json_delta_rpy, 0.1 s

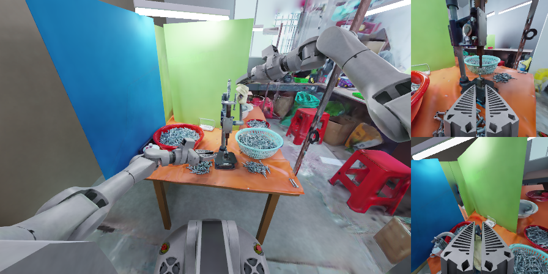R 575 -146 450, 74 53 -41, 47 -84 -26, 18. L 444 -10 89, 51 -81 -30, -85 -53 0, 25. Base. Camera -242 23 594, 87 1 -50, 1 -100 0

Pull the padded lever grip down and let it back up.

{"right": {"position": {"x": 10.0, "y": -1.6, "z": -5.6}, "grip": 0.16}, "left": {"grip": 0.22}}
